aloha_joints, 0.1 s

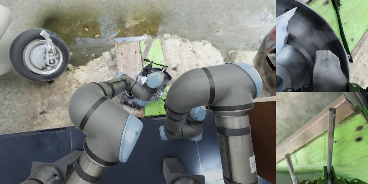R joints -78 -172 -125 46 111 135, 417 -250 209, 23 41 -88, -87 49 0, 7. L joints -121 -168 -78 -1 90 -89, 592 -207 221, 33 -20 -92, 78 -49 38, 46. Camera 342 -102 1192, 13 4 -99, 6 -100 -4
[-2.108, -2.933, -1.366, -0.020, 1.568, -1.553, 0.52, -1.358, -2.999, -2.186, 0.810, 1.931, 2.355, 0.08]

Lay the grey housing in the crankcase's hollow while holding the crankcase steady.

[-2.108, -2.940, -1.364, -0.016, 1.568, -1.553, 0.06, -1.358, -2.999, -2.186, 0.810, 1.931, 2.355, 0.00]
